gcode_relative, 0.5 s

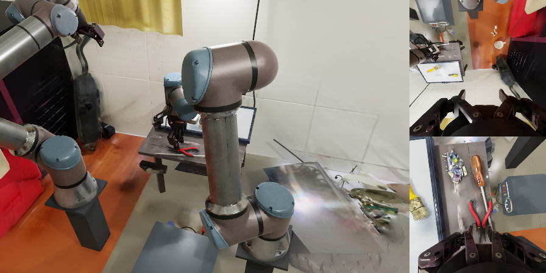R 326 65 41, 0 1 -100, -100 10 1, 40. L 371 408 422, 46 -1 -89, 0 100 -1, 87. Camera -593 -321 938, 73 21 -65, 28 -96 0

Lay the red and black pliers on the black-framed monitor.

T1 G91 G1 X0.0 Y0.2 Z-4.3
